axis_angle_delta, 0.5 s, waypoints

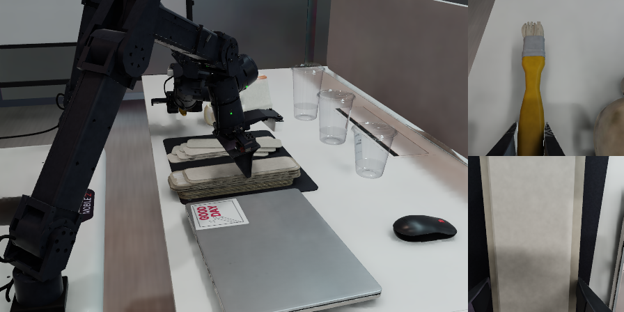R 354 7 48, 24 2 -97, 9 -100 0, 69. L 280 410 42, 0 82 -58, 100 -1 -1, 22. Camera 143 -899 475, 19 90 -40, 98 -21 0

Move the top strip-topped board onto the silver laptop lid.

right position: 0.1 -0.1 -0.1; rotation: 0.46 -0.47 -0.75 0.1; gripper: 7.8
left position: 0.0 0.0 0.0; rotation: -0.70 0.28 0.66 0.1; gripper: 0.0
